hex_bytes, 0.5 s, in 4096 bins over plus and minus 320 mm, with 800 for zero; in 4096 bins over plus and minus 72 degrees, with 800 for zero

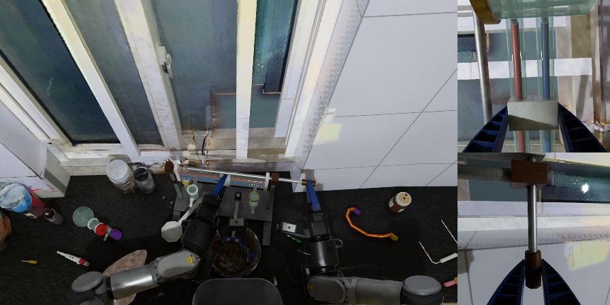R 224 1025 413, -15 -25 96, -5 -97 -25, 18. L -33 1074 446, 39 0 92, 0 100 0, 52. Camera 1316, -1 89 45, 100 2 0

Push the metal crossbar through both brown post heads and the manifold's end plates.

840800814800800800FFF800800800800800800E30
